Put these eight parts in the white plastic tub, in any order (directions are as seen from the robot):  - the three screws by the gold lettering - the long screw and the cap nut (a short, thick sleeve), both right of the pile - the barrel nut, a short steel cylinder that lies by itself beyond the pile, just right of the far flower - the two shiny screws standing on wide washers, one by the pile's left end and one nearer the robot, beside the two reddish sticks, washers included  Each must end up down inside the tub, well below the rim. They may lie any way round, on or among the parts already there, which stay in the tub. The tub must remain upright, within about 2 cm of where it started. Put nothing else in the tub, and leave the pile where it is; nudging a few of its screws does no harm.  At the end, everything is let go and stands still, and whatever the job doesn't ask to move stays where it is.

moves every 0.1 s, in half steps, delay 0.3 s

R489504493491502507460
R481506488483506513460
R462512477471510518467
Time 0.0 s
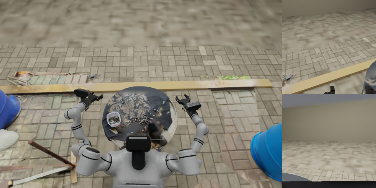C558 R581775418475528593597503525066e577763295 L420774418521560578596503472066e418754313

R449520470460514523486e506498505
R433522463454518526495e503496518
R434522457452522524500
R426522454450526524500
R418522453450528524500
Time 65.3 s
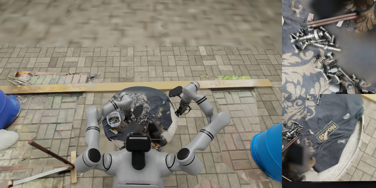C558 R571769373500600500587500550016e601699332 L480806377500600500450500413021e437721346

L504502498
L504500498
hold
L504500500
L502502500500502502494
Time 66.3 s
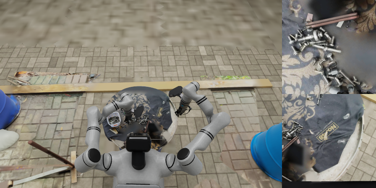C558 R571769373500600500587500550016e601699332 L481807377500600500449500414015e438722346

L500500500500500500486
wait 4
L500482498
L502464498
L502438502
L500424502
L486404503
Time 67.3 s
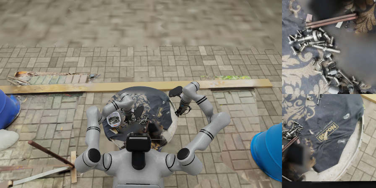C558 R571769373500600500587500550016e601699332 L481804376500600500449499414015e438720347

L474394502
L432424502
L400458498
L381502496
L393526497
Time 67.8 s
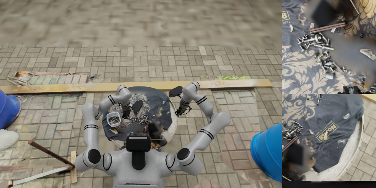C558 R571769373500600500587500550016e601699332 L476783376501600500448500414015e432712347

L427550496e443542469
L458562499e470548476
L488562497
L496554496
L502536500
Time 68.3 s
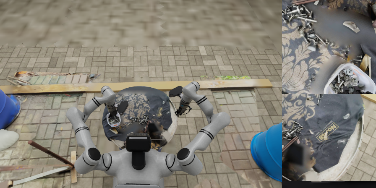C558 R571769373500600500587500550016e601699332 L454790375500600500449500414015e416715342

L500524500
L500508500500500498514
L500500498500500500509
L500496500500498500507
L502496502
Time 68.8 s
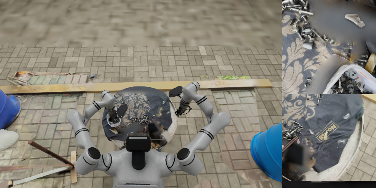C558 R571769373500600500587500550016e601699332 L453799375500600500449500414016e415720340

hold
hold
hold
hold
L500484500
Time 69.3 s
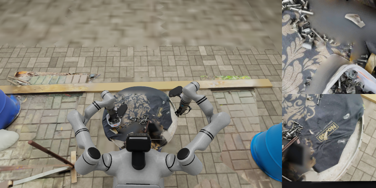C558 R571769373500600500587500550016e601699332 L453798375500600500450500414023e415720340

L500468500
L498442502
L498424502
L480410504
L462404503
